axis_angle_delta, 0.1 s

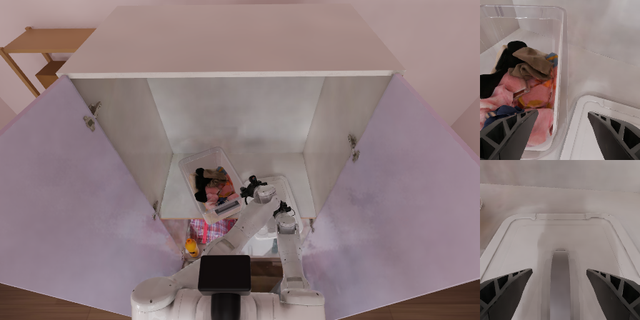R 596 -196 90, 84 18 -51, 21 -98 0, 55. L 597 -39 262, 67 37 -65, 50 -87 1, 50. Camera -73 -45 1312, 63 4 -78, 5 -100 -1

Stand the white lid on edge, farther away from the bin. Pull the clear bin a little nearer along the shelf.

right position: 0.0 0.0 0.0; rotation: -0.72 -0.35 -0.60 0.1; gripper: 5.5
left position: 0.1 0.3 0.0; rotation: 0.95 0.31 -0.02 0.7; gripper: 5.0
